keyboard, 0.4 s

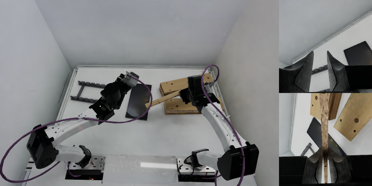R 231 734 509, 6 70 71, 37 65 -67, 8. L -80 618 535, 28 -1 96, 83 51 -23, 25. Camera 972, -1 82 57, 100 1 0

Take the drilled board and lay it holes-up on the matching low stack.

R> d80 f41 s10 i6 e9 j7 x8 L> w1 x1
